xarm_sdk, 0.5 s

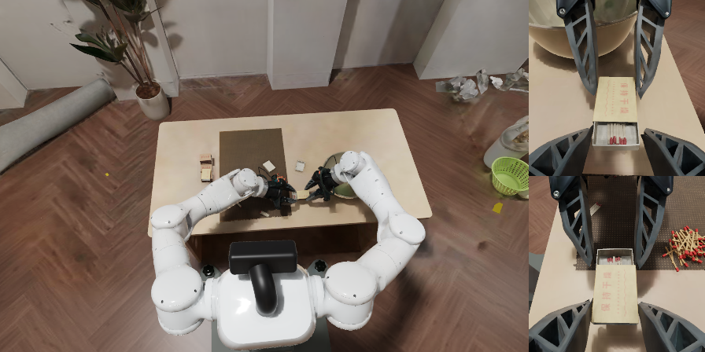R 458 -186 68, -4 61 -79, 100 3 -3, 37. L 454 -129 64, 5 -80 -60, -100 -7 1, 41. Camera -118 -1 1262, 49 -1 -87, -3 -100 -1
right.set_servo_cartesian([457.8, -185.6, 67.8, -178.1, -37.5, 90.8])
right.set_gripper_position(365)
left.set_servo_cartesian([453.6, -128.5, 64.5, 178.9, -53.3, -85.3])
left.set_gripper_position(405)

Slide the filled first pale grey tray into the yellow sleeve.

right.set_servo_cartesian([457.7, -185.6, 67.6, -178.0, -37.6, 90.8])
right.set_gripper_position(346)
left.set_servo_cartesian([453.3, -111.9, 64.3, 179.8, -51.4, -86.6])
left.set_gripper_position(347)
